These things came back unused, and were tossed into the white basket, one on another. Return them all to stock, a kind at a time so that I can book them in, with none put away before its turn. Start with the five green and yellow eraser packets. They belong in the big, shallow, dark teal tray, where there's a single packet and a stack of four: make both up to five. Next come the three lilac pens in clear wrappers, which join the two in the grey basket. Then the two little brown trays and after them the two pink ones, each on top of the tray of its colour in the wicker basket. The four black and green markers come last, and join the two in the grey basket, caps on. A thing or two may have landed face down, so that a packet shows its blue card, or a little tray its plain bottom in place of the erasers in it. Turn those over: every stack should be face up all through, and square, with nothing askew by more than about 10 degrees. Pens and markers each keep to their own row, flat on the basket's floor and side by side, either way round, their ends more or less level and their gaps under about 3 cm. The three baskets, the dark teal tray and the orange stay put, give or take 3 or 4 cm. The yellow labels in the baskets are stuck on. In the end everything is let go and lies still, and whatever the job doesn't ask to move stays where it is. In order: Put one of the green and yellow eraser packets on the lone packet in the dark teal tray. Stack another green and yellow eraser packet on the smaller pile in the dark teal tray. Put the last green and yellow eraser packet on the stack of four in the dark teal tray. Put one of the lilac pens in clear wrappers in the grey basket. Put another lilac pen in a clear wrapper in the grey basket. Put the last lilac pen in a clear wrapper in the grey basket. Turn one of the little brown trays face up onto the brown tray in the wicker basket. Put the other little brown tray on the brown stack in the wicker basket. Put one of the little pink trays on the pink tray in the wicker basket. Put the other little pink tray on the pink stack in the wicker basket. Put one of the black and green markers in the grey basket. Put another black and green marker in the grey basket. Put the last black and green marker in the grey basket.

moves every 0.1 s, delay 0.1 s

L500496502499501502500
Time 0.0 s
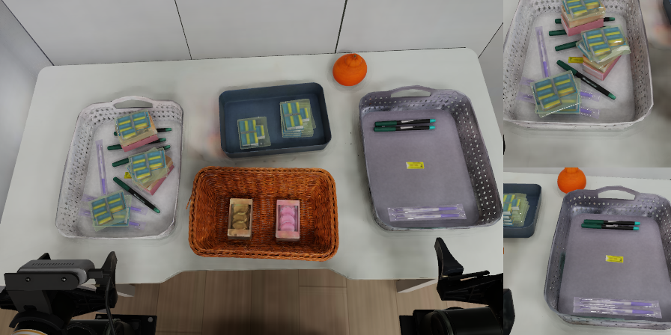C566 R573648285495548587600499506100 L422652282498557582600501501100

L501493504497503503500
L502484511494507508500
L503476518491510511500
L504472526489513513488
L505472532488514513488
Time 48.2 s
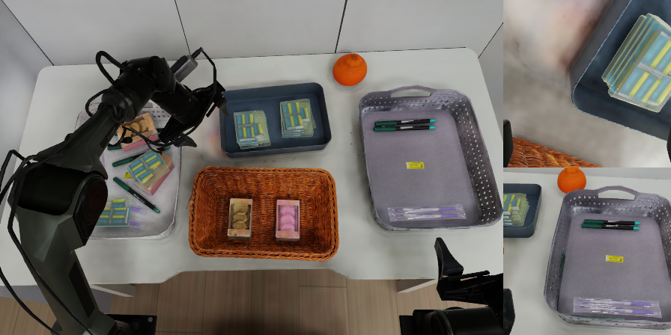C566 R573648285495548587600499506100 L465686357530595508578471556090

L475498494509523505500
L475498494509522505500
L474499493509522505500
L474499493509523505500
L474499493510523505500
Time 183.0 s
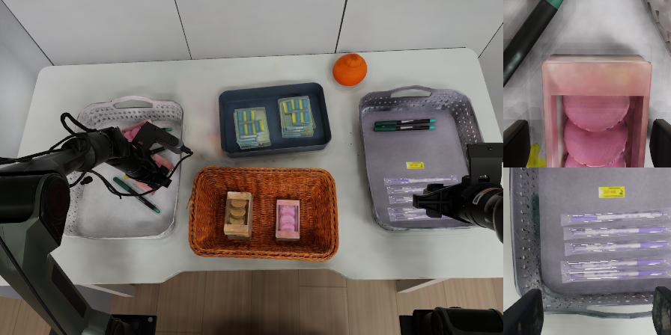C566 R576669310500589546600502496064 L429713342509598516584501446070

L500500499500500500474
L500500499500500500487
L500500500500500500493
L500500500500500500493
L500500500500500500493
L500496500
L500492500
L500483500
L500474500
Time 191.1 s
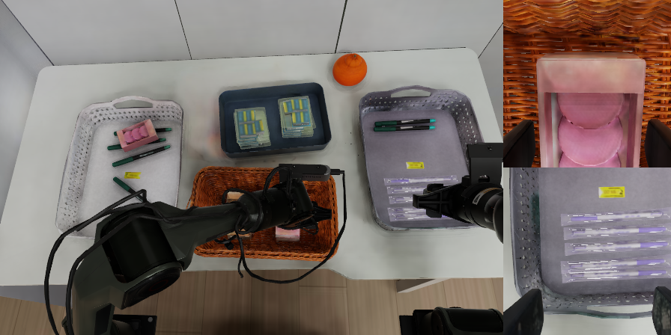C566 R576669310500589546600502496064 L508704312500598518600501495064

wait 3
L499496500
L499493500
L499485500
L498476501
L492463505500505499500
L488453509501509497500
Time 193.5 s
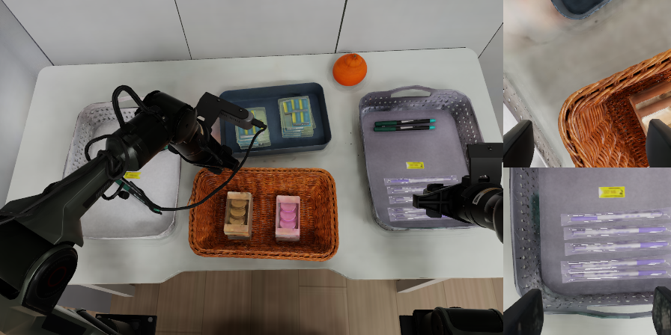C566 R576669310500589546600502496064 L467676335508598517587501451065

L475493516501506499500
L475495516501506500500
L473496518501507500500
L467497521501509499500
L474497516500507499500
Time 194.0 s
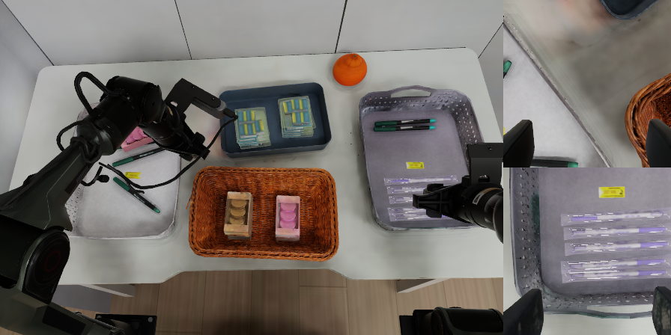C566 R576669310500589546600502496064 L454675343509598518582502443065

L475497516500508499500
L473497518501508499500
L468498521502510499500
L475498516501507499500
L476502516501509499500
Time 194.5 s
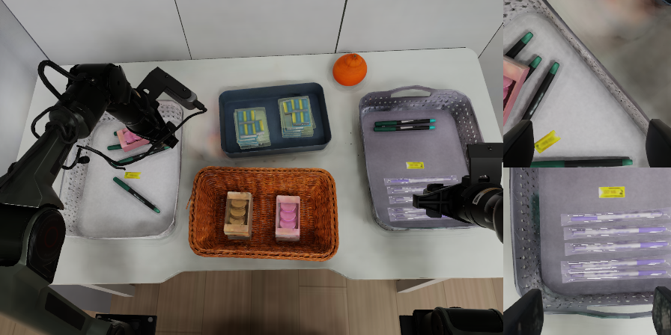C566 R576669310500589546600502496064 L441675351511598518576503435065

L474505518501511499500
L469508521501514499500
L477505515501510499500
L480510513500511498500
L480516514499513498500
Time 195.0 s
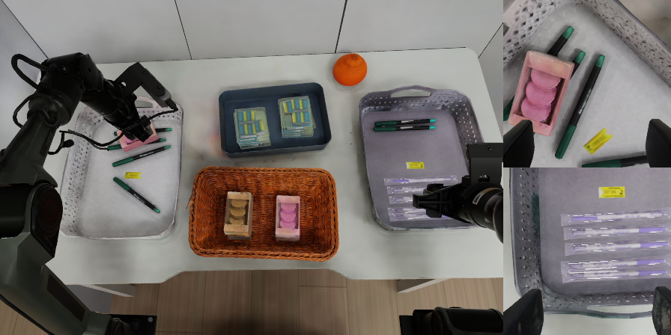C566 R576669310500589546600502496064 L429679358513598517567505426065

L477521517499515498500
L483515512499511498500
L486515510499510497500
L489514508499510497500
L490515508500510497500
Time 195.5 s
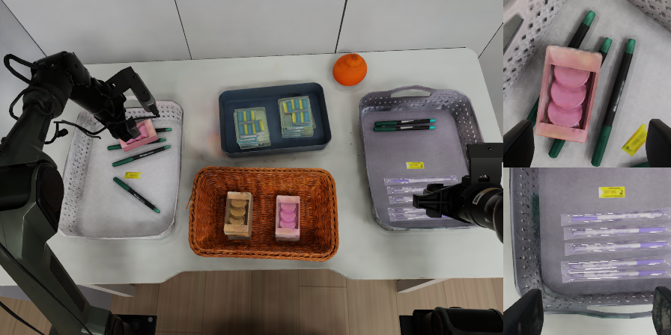C566 R576669310500589546600502496064 L421687362516598514556503417065

L492513507500509497500
L493510506500507497500
L495506506500506497500
L496504504500505497500
L497503503500504497500
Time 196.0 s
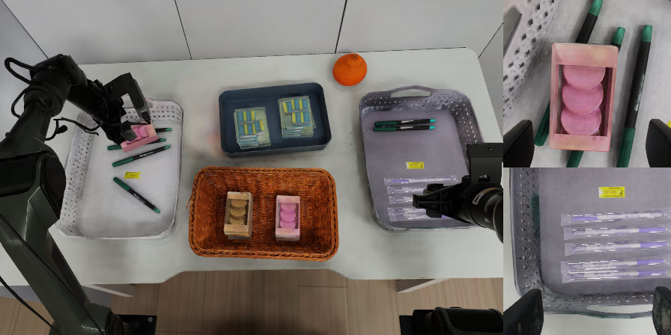C566 R576669310500589546600502496064 L417694365519598510545501411065

L497503503500504497500
L498503503500504497500
L498503503500504498500
L499501502500503498500
L500498502
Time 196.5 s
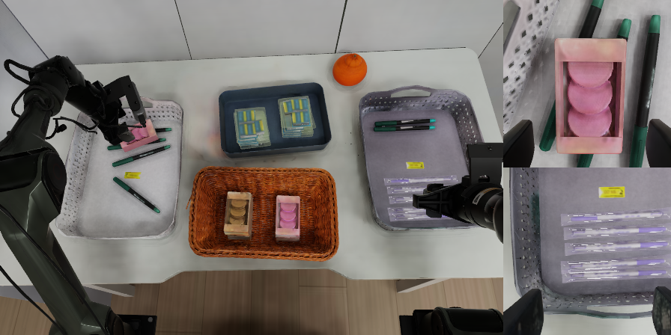C566 R576669310500589546600502496064 L415697366521597509540500409065

L501496501
L501496501
L501496500
L501496500
L502497500
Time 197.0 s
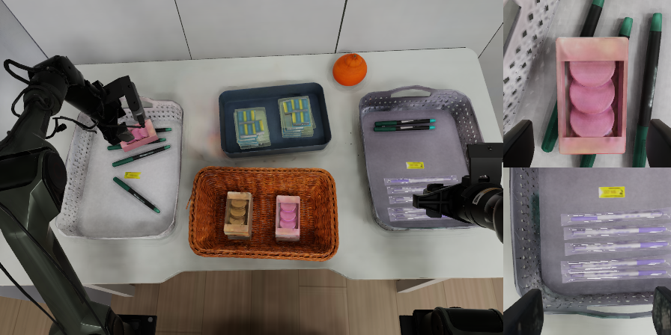C566 R576669310500589546600502496064 L415697366521597509539500408065

L501497501
L501498501
hold
hold
hold
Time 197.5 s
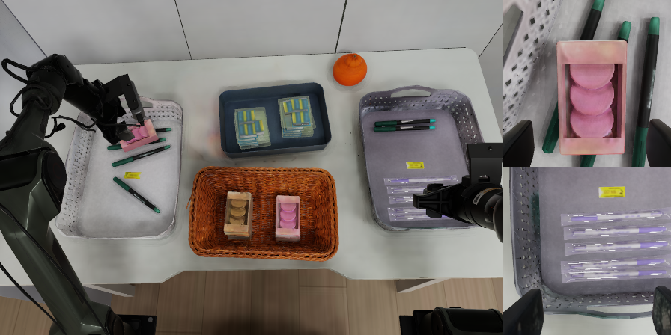C566 R576669310500589546600502496064 L415696366523597509539499408065

L501503500500500500510
L501506500500499500510
L504514501500499500505
L505522501
L505527501
L506528502
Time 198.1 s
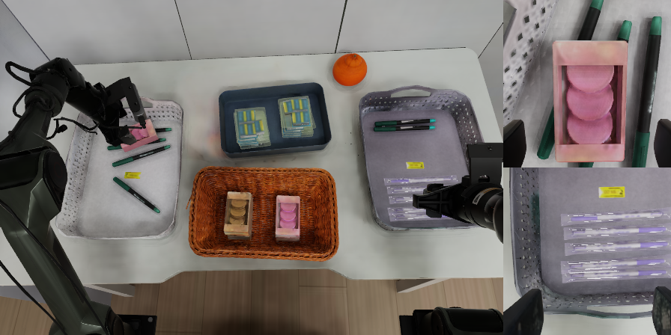C566 R576669310500589546600502496064 L415700366523597508540498408075

L506525502
L506522502
L505516501
L504512501
L503507500
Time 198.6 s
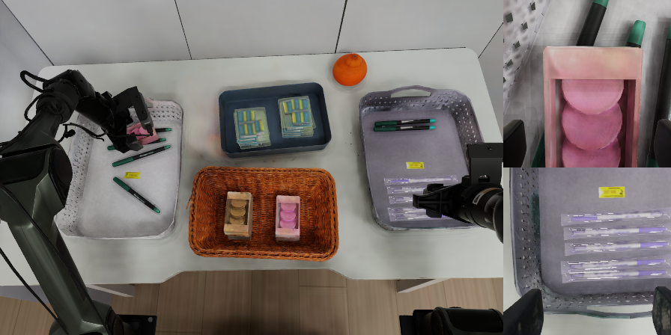C566 R576669310500589546600502496064 L416708366523597509541499409075

L503505500
L503504500
L503503500
L503503500
L503503500
L503503500
L502502500
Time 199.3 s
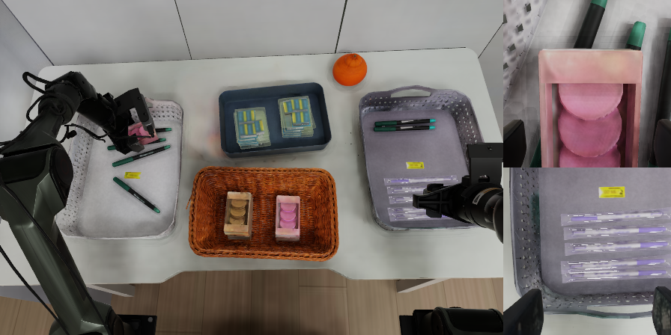C566 R576669310500589546600502496064 L417709366523597509540499409075

L501501500500500499469
L500500500500500499469
L500500500500500500482
L499500500500499500493
L499500500500499500493
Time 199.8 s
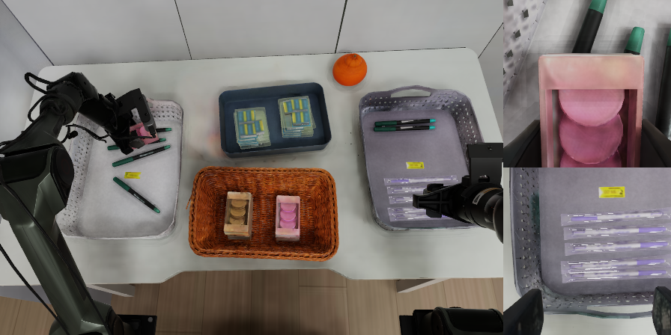C566 R576669310500589546600502496064 L418710366523597509540499408051

L499500500500500500493
L499496499
L499492500
L499483500
L499474500
L499471500
L498472502
L497480502
L497487501
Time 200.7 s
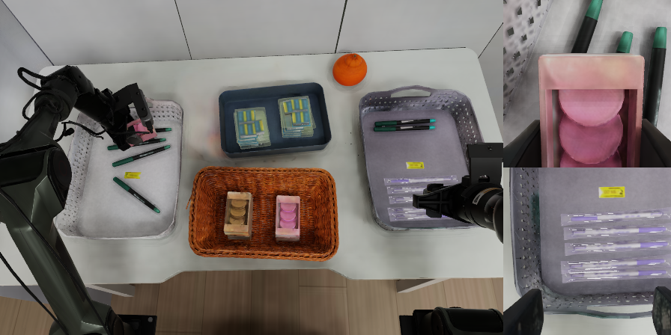C566 R576669310500589546600502496064 L418704366524597508540498408051

L497490501
L497490501
L497490501
L497490502
L498492502
L499495501
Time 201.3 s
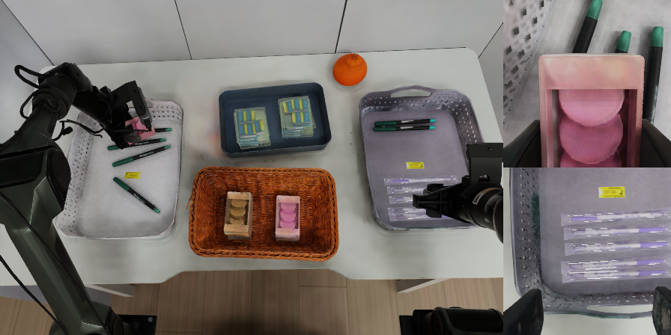C566 R576669310500589546600502496064 L418702366524597509540498408051

L499498500
hold
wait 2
L505496497499497501490
L509492495498495501490
L521481487497489502504
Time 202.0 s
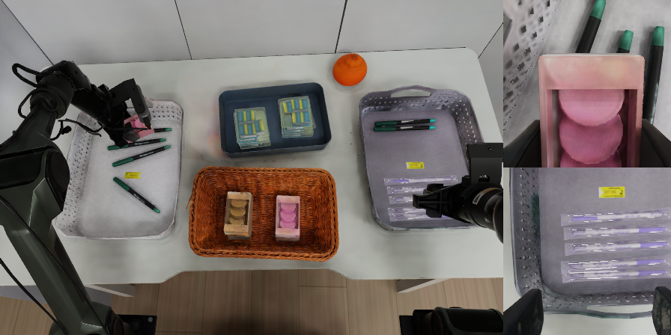C566 R576669310500589546600502496064 L417700366523597509542499409051

L533473480497485503500
L542466474498481503490
L545463473499478503490
L546463472501477503504
L547464473503477502500
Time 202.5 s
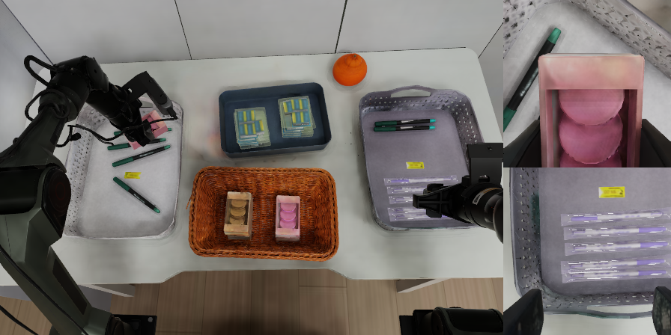C566 R576669310500589546600502496064 L429688359517598510559498419050

L543473475504480501500
L540481478503483500490
L537487480503485500490
L537493480502487500504
L537496479502488500500
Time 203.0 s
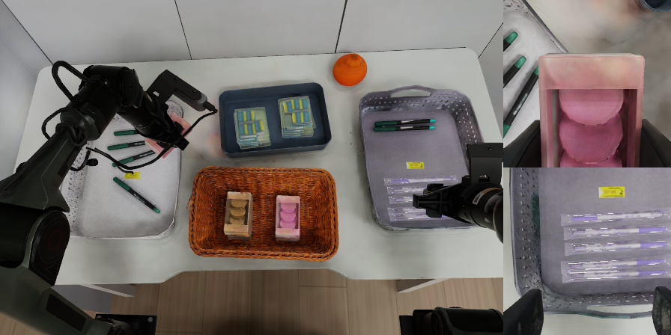C566 R576669310500589546600502496064 L448675347509598517580502440050

L538498479501489499500
L526500487501492499490
L527501487501493499490
L530502485502493499504
L537502480502492499500
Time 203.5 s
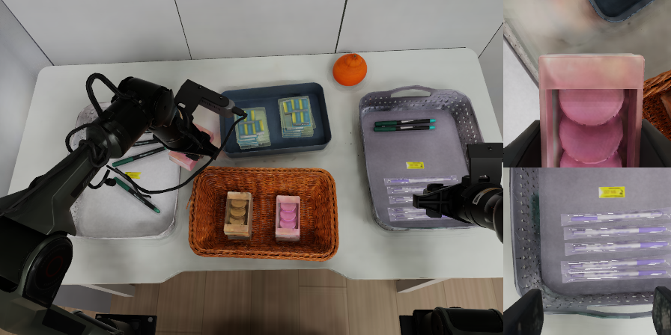C566 R576669310500589546600502496064 L461674339507598518587502451050

L528502486502494499500
L528503486502493498490
L531505484502493498490
L537506480502491498504
L527505486502494499500
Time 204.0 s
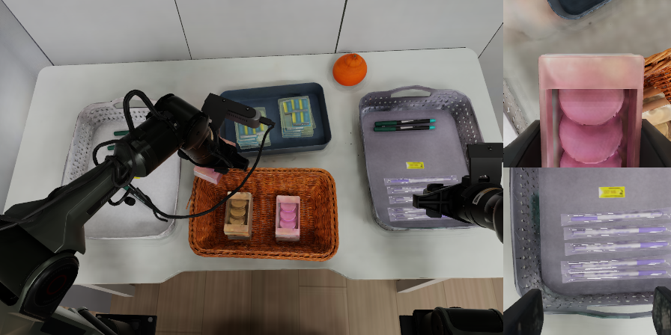C566 R576669310500589546600502496064 L473674332506598520592502461050

L527508487502494499500
L530513485501493499500
L536518481500491499490
L527516486500494500490
L527517486500493500504
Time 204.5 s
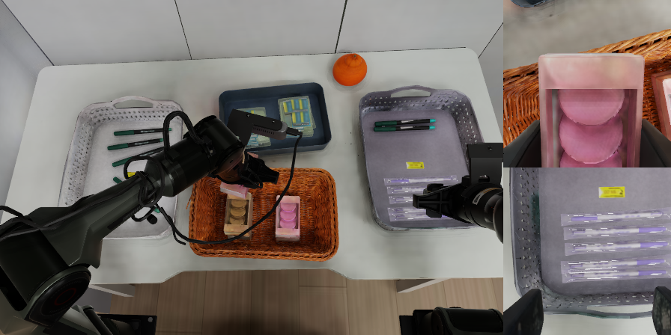C566 R576669310500589546600502496064 L485676325505598522596502471050

L530519485501492500500
L536521482502491499500
L528516488502494499490
L528517488502493498490
L531519487502492498504
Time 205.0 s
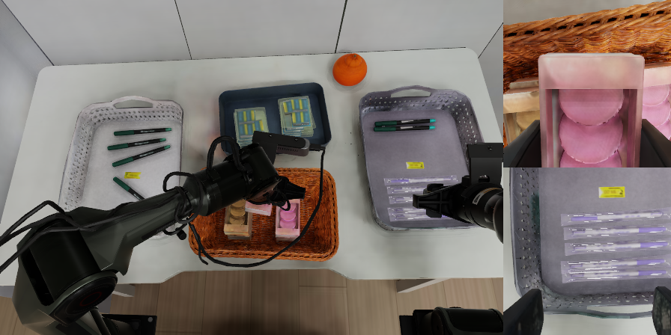C566 R576669310500589546600502496064 L495682318501597522598503482050

L534522484502491498500
L526517489502494499500
L520518492502496499490
L516519494502497499490
L516520494502498498504
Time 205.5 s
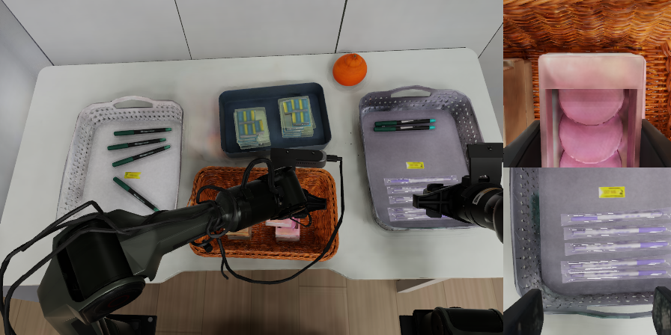C566 R576669310500589546600502496064 L503688313500597524600502493050

L514518495
L509517496
L505517497500501500490
L503517498
L502517498500501501504
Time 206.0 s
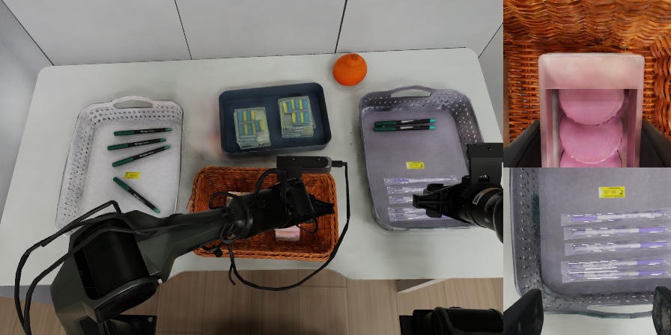C566 R576669310500589546600502496064 L507693312501597526600500496050

L502516498
L502516498
L502515498500502501490
L502512497
L501510497500502501504
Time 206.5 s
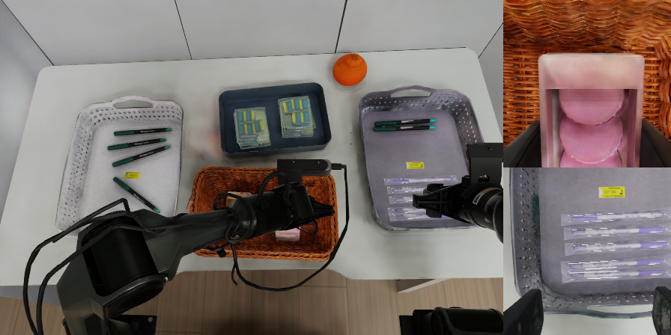C566 R576669310500589546600502496064 L507696312500597526600501497050

L501508498
L501508497
L501508497
L502508497500502500490
L501507498
